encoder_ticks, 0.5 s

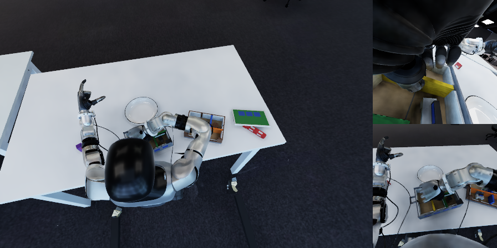R joints -71 -42 68 -9 -36 -41 23, 227 36 85, 30 0 -95, 28 -96 8, 7, tips -9 -87 129, -10 -106 128, 0 -81 80, 14 -82 76, 29 -85 72. L joints -37 27 9 46 7 -20 2, 463 228 197, 71 -70 -3, 63 62 46, 88, tips -18 37 135, -21 148 127, 0 80 79, 14 84 74, 31 84 74. Camera -142 -125 831, 50 -6 -87, -14 -99 0
1244,1573,2821,1940,1641,1579,2304,7,-9,-87,129,-10,-106,128,0,-81,80,14,-82,76,29,-85,72,1626,2350,2149,2566,2124,1821,2074,88,-18,37,135,-21,148,127,0,80,79,14,84,74,31,84,74

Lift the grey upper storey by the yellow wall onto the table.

1248,1641,2839,1986,1607,1587,2283,0,-9,-87,129,-10,-106,128,0,-81,80,14,-82,76,29,-85,72,1626,2350,2149,2566,2124,1821,2074,88,-18,37,135,-21,148,127,0,80,79,14,84,74,31,84,74
